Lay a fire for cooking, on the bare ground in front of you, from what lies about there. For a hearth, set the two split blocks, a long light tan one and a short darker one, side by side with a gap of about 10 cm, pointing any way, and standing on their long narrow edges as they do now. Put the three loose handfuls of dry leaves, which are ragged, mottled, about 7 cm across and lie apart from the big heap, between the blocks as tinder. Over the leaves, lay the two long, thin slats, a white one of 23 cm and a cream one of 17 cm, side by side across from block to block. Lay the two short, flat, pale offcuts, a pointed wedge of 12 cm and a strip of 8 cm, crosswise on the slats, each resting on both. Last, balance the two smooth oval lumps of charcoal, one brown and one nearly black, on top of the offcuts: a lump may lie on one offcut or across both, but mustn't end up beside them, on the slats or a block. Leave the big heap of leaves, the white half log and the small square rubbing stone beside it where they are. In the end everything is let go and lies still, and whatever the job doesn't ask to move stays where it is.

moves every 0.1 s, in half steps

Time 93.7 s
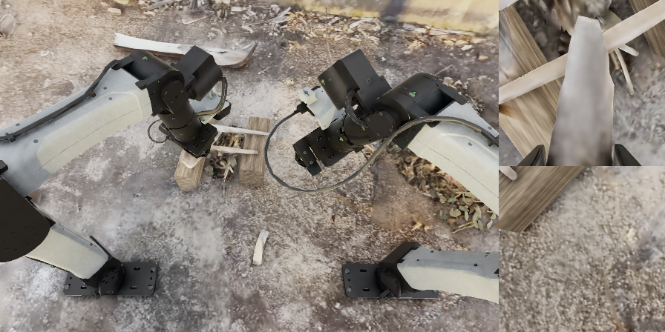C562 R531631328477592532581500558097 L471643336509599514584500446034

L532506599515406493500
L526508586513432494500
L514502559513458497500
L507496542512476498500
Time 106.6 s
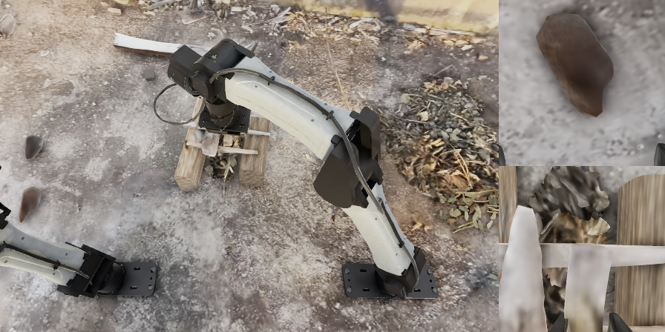C562 R485646348503597524599501485021 L355655307510597522591500460075

R502490499
R500490500
R501490502
R500494503
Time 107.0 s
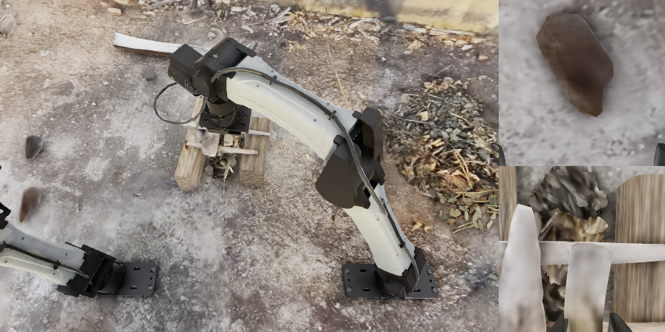C562 R486645348502597525599502485021 L355655307510597522591500460075

hold
hold
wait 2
R497522503497500500500
R495540504494500500500
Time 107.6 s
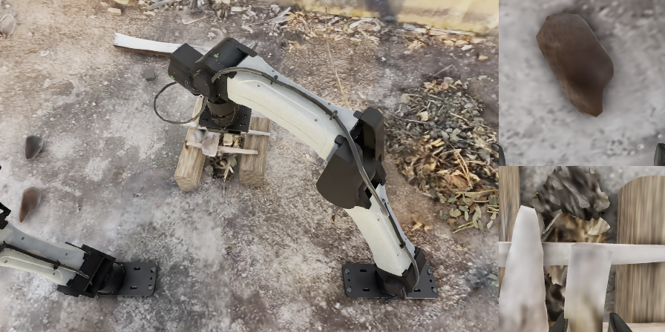C562 R486645348502597525599502485021 L355655307510597522591500460075

R496548501
R493544501
R494534502
R493524504
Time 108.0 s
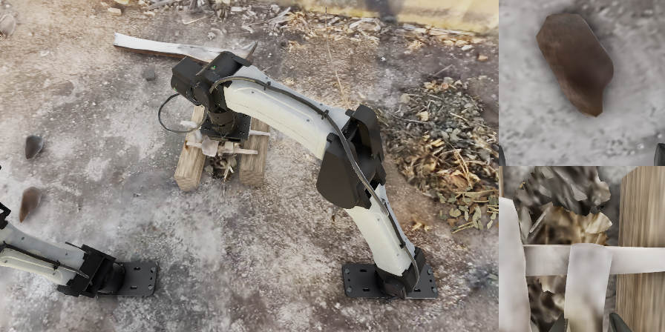C562 R486653347504597522599500485021 L355655307510597522591500460075

R494510505
R494502505
R495502504
hold
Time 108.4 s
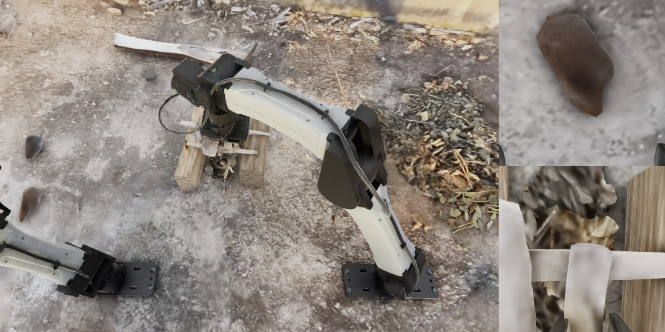C562 R485653348502597523599502485021 L355655307510597522591500460075

hold
hold
hold
R500502500498500501514
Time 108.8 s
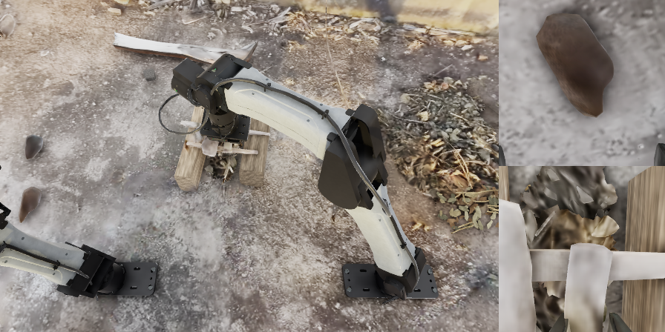C562 R485653348502597523599502485023 L355655307510597522591500460075

R500502500498500501508
hold
hold
hold
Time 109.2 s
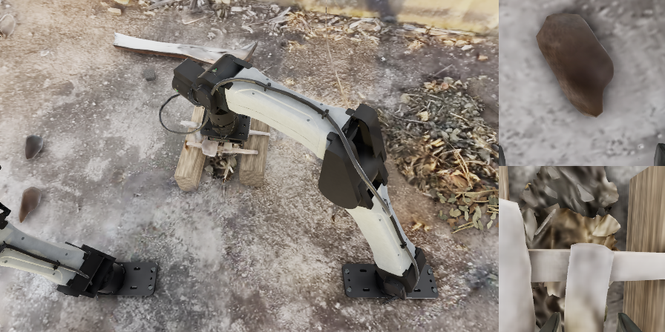C562 R485654348501597522599502485029 L355655307510597522591500460075

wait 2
R500476500503500503500 L507510515500486500500
R500454500504500505500 L513518528498472501500
R500430500508500506500 L523540546497448500500
R498410501511500509500 L532554557500430500500
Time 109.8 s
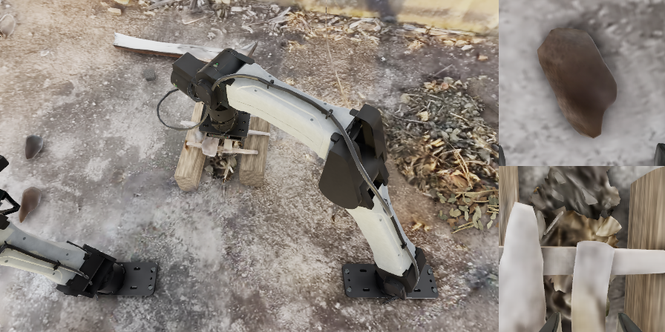C562 R484649348499597524599505485029 L358660311509597521596498471075

R525398495511490507500 L520566546503424503500
R549392487511482504500 L502572533505424506500
R599408474510468497514 L486564520504444507500
R633430466510460494514 L480552514505462509500
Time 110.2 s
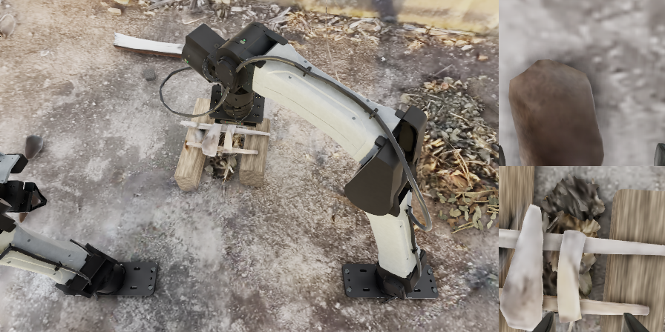C562 R494633346493595529599509494039 L361671315502597522600497501075

R654460461511452491521 L481540511505480509500
R643474471516446494514 L491540508502490506500
R632490477517442496521 L497530505500494503500
R627502479517440496515 L501520504
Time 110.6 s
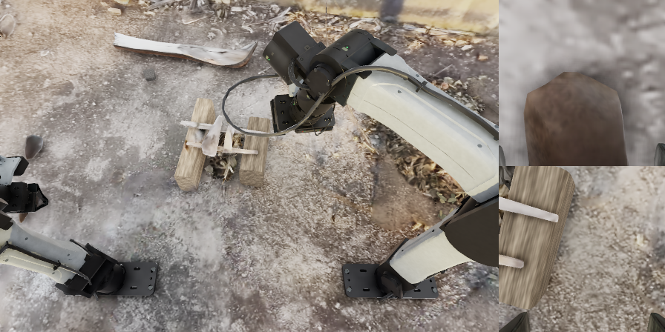C562 R523628338491594532599504515066 L359675315498597524600500507075

R611510482516444494522 L503514503500498500495
R596514484515446496515 L506512500499498498495
R563518491512454498521 L509512498499498498490
R543520498509464498514 L509512498499498498490
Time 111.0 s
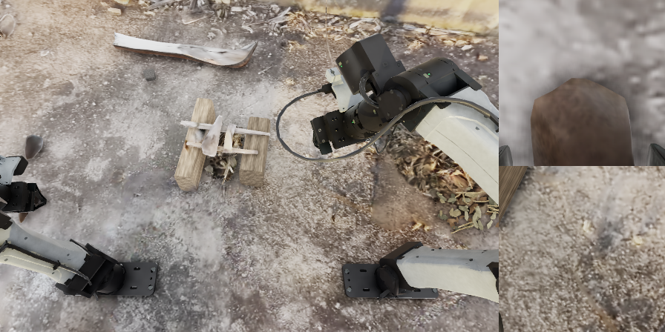C562 R542630334487593535594500534094 L359676316498597524600500508066

R511514504504474499508 L510510499499500498490
R494510508503482500500 L506506500499500498490
R485504510503488503500 L501502502500500500490
R488504510500494503500 L500502500500500500490
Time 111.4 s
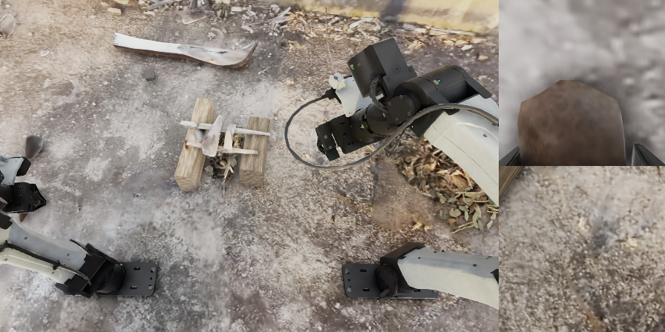C562 R544631333485592535591499541097 L359677316498597524600500508051

R489504509 L502502499500500500490
R489504509 L502502499500500500490
R491504508 L502502499500500500490
R494504508 L502502499500500500495
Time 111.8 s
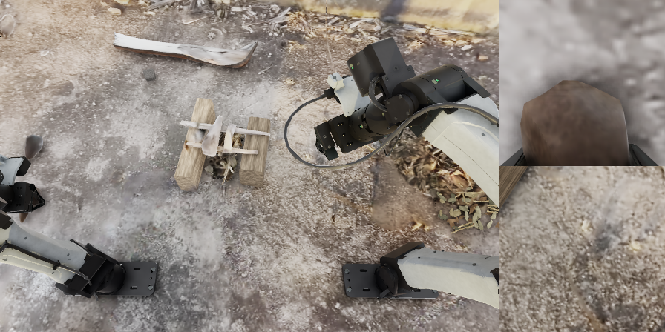C562 R543631334484592535591500542097 L359677316498597524600500508047

R495502507 L502502499500500500495
R497500503 L502500499500500500495
L502500499500500500505
R500496500
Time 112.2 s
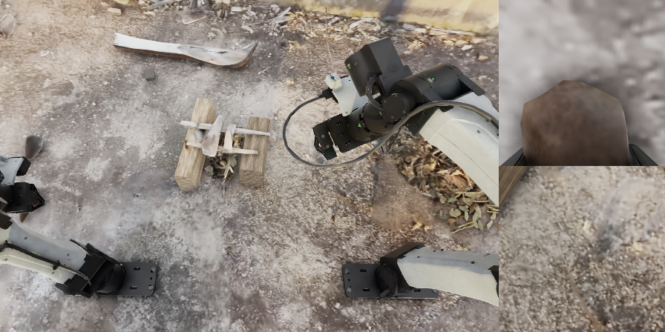C562 R543632334484593534590500543097 L359677316498597524600500508047

R500496500
R498496501
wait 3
L502478499
L502454499499502498500
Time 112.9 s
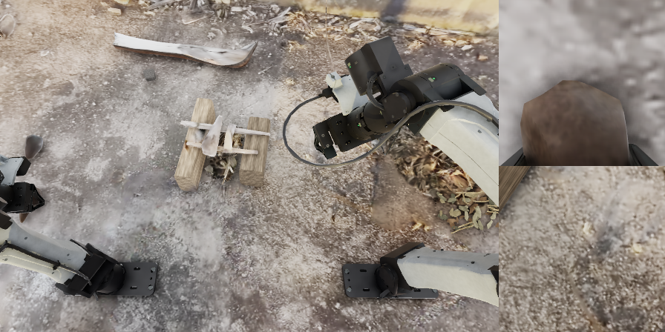C562 R543631334483592535590500543097 L360676316498597524600500508047

L511416501498514501500
L521378506495528504500
L554352514496548508500
L591350517492564506500
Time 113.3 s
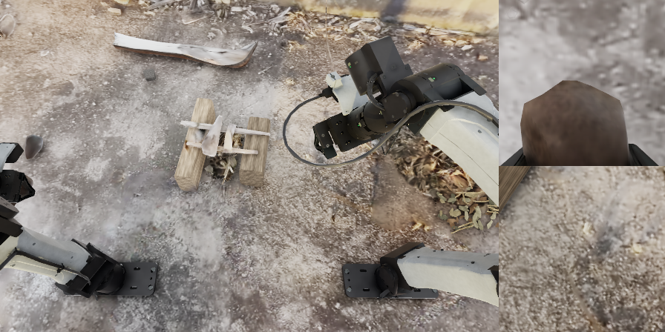C562 R543631334483592535590500543097 L363661319498597523600503494047

L634374515488572502500
L654394511486574499500
L664414508486574499500
L663422506486572499500
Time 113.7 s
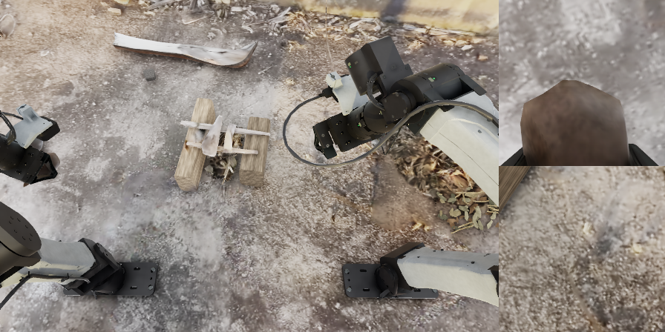C562 R543631334483592535590500543097 L387646325505598517589503455047

L661432510489570499500
L658440513492568499500
L658450516494564500500
L656456517496562498500
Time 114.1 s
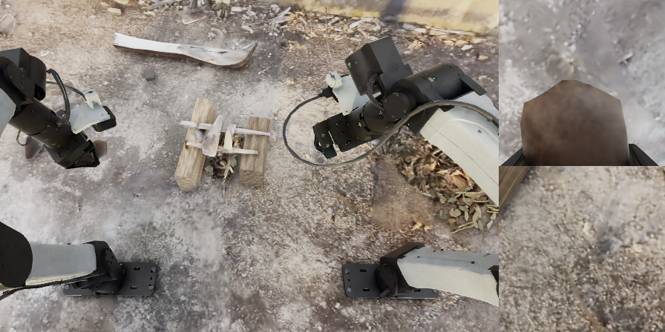C562 R543631334483592535591500542097 L414639329511599509562500421047

L654462521497560497500
L653470525498558494500
L654478530499558493500
L658480531499560490500
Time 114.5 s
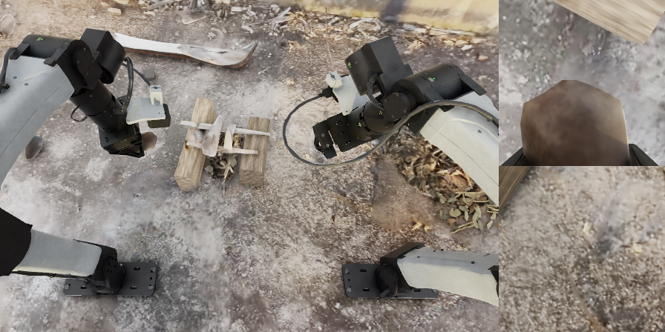C562 R543631334483592535591500542097 L441637334514599503529499404047

L662484533502560487500
L665488533503562485500
L652492531504560483500
L642494532506556482500
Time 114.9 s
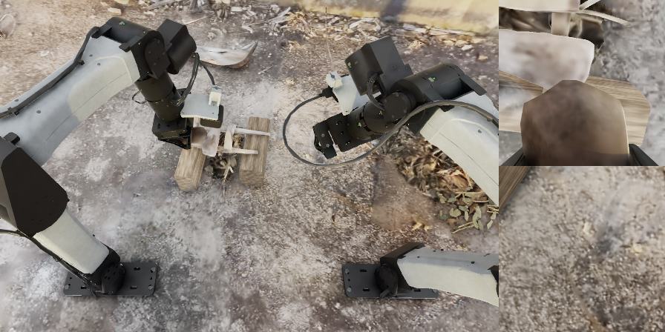C562 R543631334483592535591500542097 L466638339518598497497497400047

L609494526505542485500
L584492518504530486500
L547488510502518490500
L528484505502510490500
